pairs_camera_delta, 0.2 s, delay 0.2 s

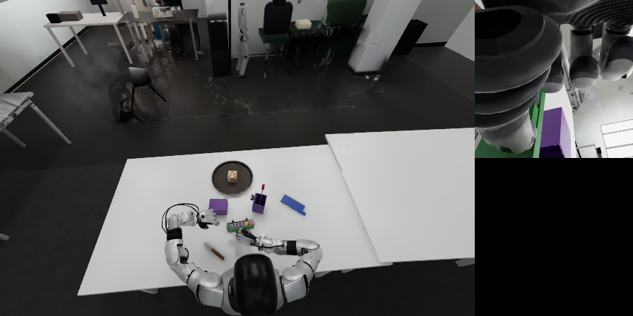R 23 364 977, -18 -39 90, 98 -14 14, 19, tips -6 -84 130, -7 -116 130, 4 -79 86, 19 -84 84, 33 -87 74. L -129 335 949, 3 64 77, 95 -26 18, 32, tips -13 74 135, -14 119 134, -1 79 85, 14 83 83, 28 83 77. Camera 1062, -2 -64 -77

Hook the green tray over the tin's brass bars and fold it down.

R: position x=+0 y=-6 z=+1 rotation rx=+0.8 ry=+0.1 rz=+0.6 grip=-19 thumb thumb_x=+0 thumb_y=+0 thumb_z=+0 index index_x=+0 index_y=+0 index_z=+0 middle middle_x=+0 middle_y=+0 middle_z=+0 ring ring_x=+0 ring_y=+0 ring_z=+0 | L: position x=+0 y=+0 z=+0 grip=+3 thumb thumb_x=+0 thumb_y=+1 thumb_z=+0 index index_x=+0 index_y=-1 index_z=+0
